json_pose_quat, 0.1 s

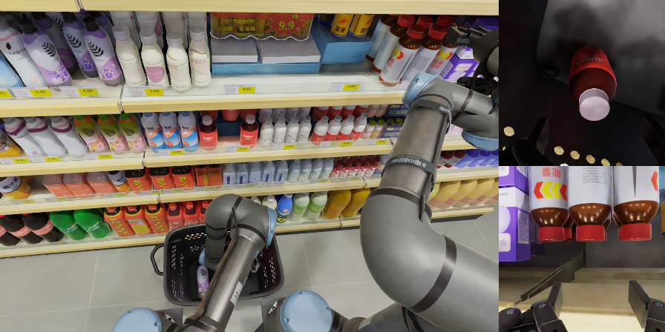R 547 -634 244, 96 -17 -25, 17 99 0, 63. L 383 -106 -907, 20 10 -97, -42 91 0, 85. Camera -80 5 619, 55 -12 -82, -11 -99 7
{"right": {"position": [0.547, -0.634, 0.244], "rotation": [0.612, 0.067, 0.786, -0.053], "gripper": 0.063}, "left": {"position": [0.383, -0.106, -0.907], "rotation": [0.111, -0.214, 0.970, 0.025], "gripper": 0.085}}

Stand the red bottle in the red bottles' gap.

{"right": {"rotation": [0.612, 0.068, 0.786, -0.052]}, "left": {"position": [0.384, -0.104, -0.924], "rotation": [0.108, -0.218, 0.970, 0.026], "gripper": 0.053}}
